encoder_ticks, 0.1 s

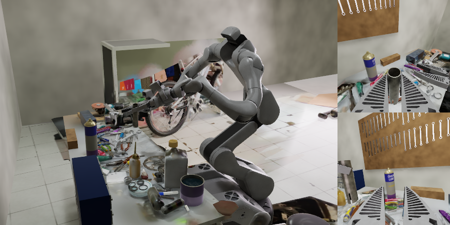R joints -43 -59 -45 -109 53 19 -15, 630 -131 190, 91 41 -3, 40 -91 -10, 53. L joints 27 44 20 -128 -69 58 17, 612 21 255, 71 -54 -45, -60 -80 1, 32. Camera 1030 1679 855, -33 -88 -34, -94 35 0
1557,1374,1537,803,2647,2262,1877,53,2353,2551,2279,588,1261,2705,2243,32

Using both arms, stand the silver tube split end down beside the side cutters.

1580,1324,1565,766,2728,2186,1868,55,2389,2547,2281,579,1279,2683,2272,25
